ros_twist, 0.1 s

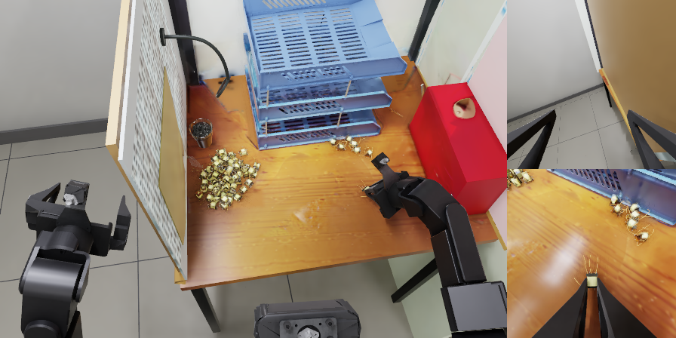R 477 -259 35, 52 38 -77, 59 -81 0, 13. L 351 302 326, 93 -2 -36, -14 -95 -29, 99. Camera 30 51 931, 51 -3 -86, -6 -100 0

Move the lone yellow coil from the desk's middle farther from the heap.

right_twist: {linear: {x: -0.008, y: -0.005, z: -0.026}, angular: {x: 0.00, y: 0.01, z: -0.03}}
right_gripper: {position: 0.000}
left_twist: {linear: {x: 0.000, y: 0.000, z: 0.000}, angular: {x: 0.00, y: 0.00, z: 0.00}}
left_gripper: {position: 0.099}
